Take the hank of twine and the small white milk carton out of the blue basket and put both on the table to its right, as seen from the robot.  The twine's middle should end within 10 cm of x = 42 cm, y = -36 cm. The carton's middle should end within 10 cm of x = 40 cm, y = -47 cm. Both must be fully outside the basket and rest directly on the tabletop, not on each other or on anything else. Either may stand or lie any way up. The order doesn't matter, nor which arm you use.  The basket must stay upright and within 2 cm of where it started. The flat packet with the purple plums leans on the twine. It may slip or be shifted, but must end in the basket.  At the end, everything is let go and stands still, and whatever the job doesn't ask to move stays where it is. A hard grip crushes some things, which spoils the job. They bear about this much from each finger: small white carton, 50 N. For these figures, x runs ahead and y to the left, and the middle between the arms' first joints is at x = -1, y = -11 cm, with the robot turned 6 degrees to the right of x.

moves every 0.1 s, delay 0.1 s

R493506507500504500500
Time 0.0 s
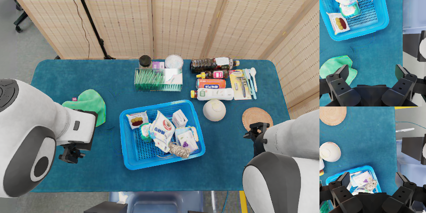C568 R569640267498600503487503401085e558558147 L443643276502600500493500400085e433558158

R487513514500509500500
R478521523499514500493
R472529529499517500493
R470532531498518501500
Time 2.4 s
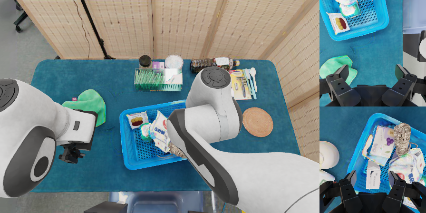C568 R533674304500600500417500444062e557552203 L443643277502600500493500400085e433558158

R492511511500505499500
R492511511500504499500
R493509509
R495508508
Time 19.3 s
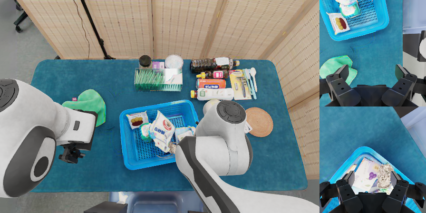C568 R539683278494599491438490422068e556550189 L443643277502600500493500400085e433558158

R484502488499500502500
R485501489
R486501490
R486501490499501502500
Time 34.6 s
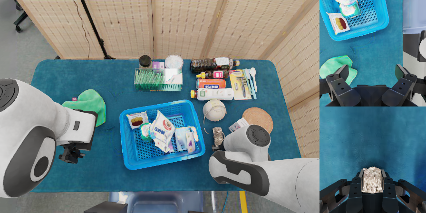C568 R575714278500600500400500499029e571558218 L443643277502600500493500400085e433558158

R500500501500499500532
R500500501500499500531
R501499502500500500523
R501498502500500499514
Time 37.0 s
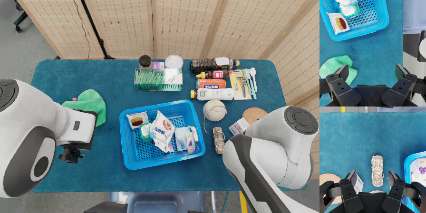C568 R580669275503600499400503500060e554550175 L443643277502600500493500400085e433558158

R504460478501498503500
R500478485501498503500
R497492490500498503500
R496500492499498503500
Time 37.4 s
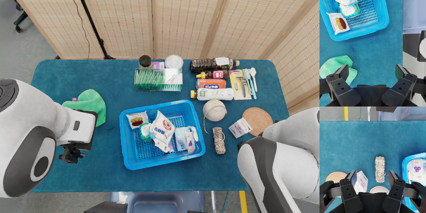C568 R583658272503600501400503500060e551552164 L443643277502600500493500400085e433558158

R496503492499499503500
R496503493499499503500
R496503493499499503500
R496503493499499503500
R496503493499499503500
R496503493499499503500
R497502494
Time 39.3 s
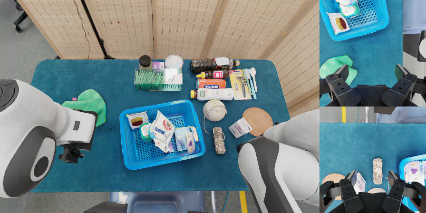C568 R581659270500600500400500499060e550553163 L443643277502600500493500400085e433558158

hold
hold
hold
hold
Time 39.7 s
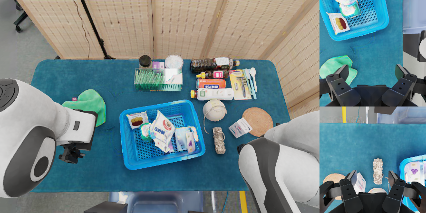C568 R582659270500600500400500499060e549553163 L443643277502600500493500400085e433558158

hold
hold
hold
hold
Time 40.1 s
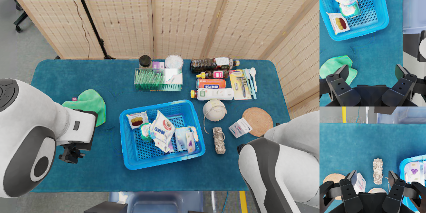C568 R582659270500600500400500499060e549553163 L443643277502600500493500400085e433558158

hold
hold
hold
hold
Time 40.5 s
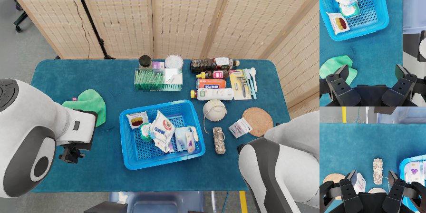C568 R582659270500600500400500499060e549553163 L443643277502600500493500400085e433558158

hold
hold
hold
hold
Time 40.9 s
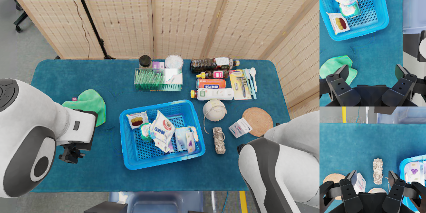C568 R582659270500600500400500499060e549553163 L443643277502600500493500400085e433558158

done
